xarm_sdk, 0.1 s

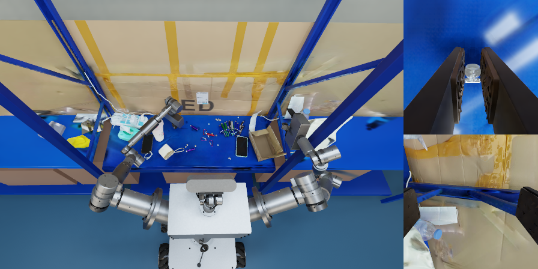R 397 -413 416, 92 2 -38, 38 -2 92, 78. L 589 192 22, 3 -3 -100, -64 -77 1, 12. Camera -196 48 1307, 49 -3 -87, -2 -100 2
right.set_servo_cartesian([397.2, -412.8, 416.3, 112.4, -1.7, 90.5])
right.set_gripper_position(850)
left.set_servo_cartesian([588.9, 191.6, 22.0, 179.7, -2.3, -39.9])
left.set_gripper_position(127)

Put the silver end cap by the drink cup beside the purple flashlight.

right.set_servo_cartesian([397.9, -414.1, 418.0, 112.4, -1.7, 90.5])
left.set_servo_cartesian([589.9, 192.8, 35.4, 180.0, -2.5, -39.5])
left.set_gripper_position(51)
